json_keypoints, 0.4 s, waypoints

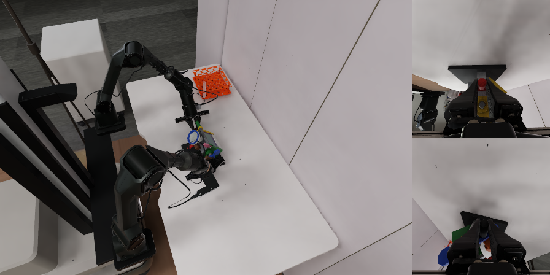R 335 -127 59, 30 30 -91, -95 -2 -32, 16. L 362 103 56, 1 -64 -77, 100 3 0, 14. Camera 134 -627 959, 22 58 -78, 93 -36 0
{"right": {"points": [299.1, -163.4, 167.6, 352.0, -126.8, 64.7, 318.1, -127.5, 53.2]}, "left": {"points": [360.0, 180.4, 147.7, 378.8, 103.7, 55.7, 344.5, 102.8, 55.8]}}

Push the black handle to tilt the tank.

{"right": {"points": [297.7, -161.9, 188.4, 345.7, -123.1, 85.0, 326.9, -123.5, 78.1]}, "left": {"points": [359.9, 180.4, 147.6, 371.7, 103.5, 55.7, 351.7, 103.0, 55.7]}}
